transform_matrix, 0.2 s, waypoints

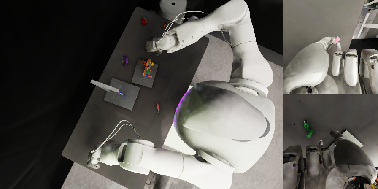R 452 -283 56, -5 -21 -98, -100 1 4, 44, tips -57 -60 202, -53 -112 201, -29 -70 100, -9 -76 95, 8 -85 85. L 447 509 54, -37 33 -87, 63 78 3, 10, tips -41 87 190, -41 105 190, -23 78 97, -4 79 90, 17 85 83. Camera 347 107 1089, 4 -9 -100, -90 -44 0
right matrix: -0.004 -0.999 -0.045 0.452 -0.978 0.014 -0.209 -0.283 0.210 0.043 -0.977 0.056; gripper: 0.044; thumb: -0.057 -0.060 0.202; index: -0.053 -0.112 0.201; middle: -0.029 -0.070 0.100; ring: -0.009 -0.076 0.095; little: 0.008 -0.085 0.085
left matrix: -0.686 0.626 -0.372 0.447 0.532 0.779 0.331 0.509 0.497 0.029 -0.867 0.054; gripper: 0.010; thumb: -0.041 0.087 0.190; index: -0.041 0.105 0.190; middle: -0.023 0.078 0.097; ring: -0.004 0.079 0.090; little: 0.017 0.085 0.083

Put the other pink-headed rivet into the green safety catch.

right matrix: 0.112 -0.994 0.022 0.463 -0.921 -0.112 -0.372 -0.290 0.372 0.021 -0.928 0.057; gripper: 0.045
left matrix: -0.685 0.626 -0.372 0.447 0.532 0.779 0.330 0.509 0.497 0.028 -0.867 0.054; gripper: 0.000
